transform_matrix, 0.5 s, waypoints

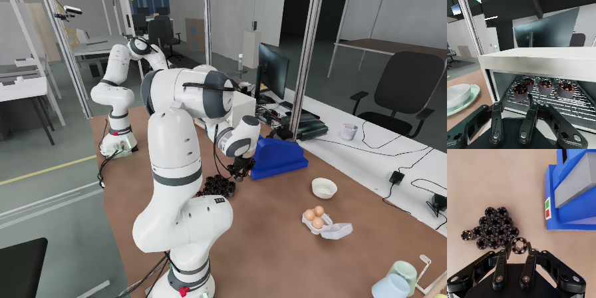R 401 -208 110, 7 25 -96, 99 -15 3, 44. L 658 596 106, 87 40 -29, 42 -91 0, 56. Camera -126 -927 853, 43 71 -55, 86 -52 0
right matrix: 0.139 0.988 0.067 0.401 0.955 -0.152 0.255 -0.208 0.262 0.029 -0.965 0.110; gripper: 0.044
left matrix: 0.264 0.417 0.869 0.658 0.124 -0.909 0.398 0.596 0.956 0.003 -0.292 0.106; gripper: 0.056

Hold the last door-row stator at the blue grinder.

right matrix: -0.260 0.962 -0.081 0.358 0.920 0.273 0.281 -0.270 0.292 -0.001 -0.956 0.105; gripper: 0.003
left matrix: 0.270 0.398 0.877 0.692 0.115 -0.917 0.381 0.606 0.956 -0.002 -0.294 0.096
